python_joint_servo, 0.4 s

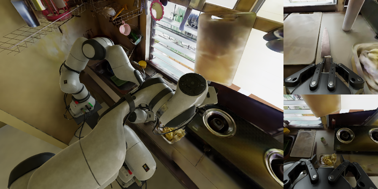R joints -6 -63 -6 -160 0 124 -10, 349 -384 543, 48 0 -88, 0 -100 0, 89. L joints -27 40 -40 -121 94 128 -133, 332 -180 160, 60 -3 -80, -6 -100 0, 24. Camera -60 -446 1089, 42 43 -80, 72 -70 0
right.servo_j([-0.105, -1.103, -0.101, -2.791, -0.005, 2.170, -0.181])
right.gripper.move(0.089)
left.servo_j([-0.464, 0.693, -0.696, -2.113, 1.643, 2.238, -2.318])
left.gripper.move(0.024)

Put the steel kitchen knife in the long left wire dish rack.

left.servo_j([-0.440, 0.638, -0.725, -2.136, 1.595, 2.244, -2.280])
left.gripper.move(0.000)
